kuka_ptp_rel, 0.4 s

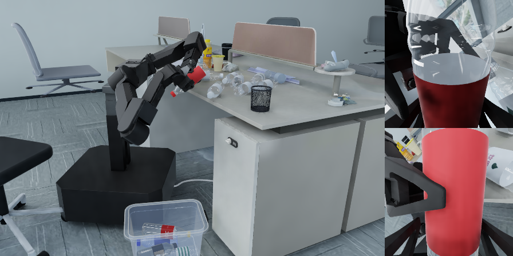R joints -42 57 5 -131 -119 -28 69, 324 -185 826, 33 85 -41, 65 -52 -55, 77. L joints -67 -167 72 114 -15 1 -31, 363 -177 850, 36 -93 -2, 55 23 -80, 59. Camera 524 -1827 1184, -10 93 -34, 99 11 0

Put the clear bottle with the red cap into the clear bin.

R: PTP_REL {A1 -0.14, A2 -0.03, A3 0.02, A4 -0.01, A5 -0.05, A6 -0.12, A7 0.03}
R: GRIP(77.7)
L: PTP_REL {A1 -0.17, A2 -0.02, A3 0.16, A4 -0.10, A5 -0.09, A6 -0.16, A7 0.07}
L: GRIP(47.8)
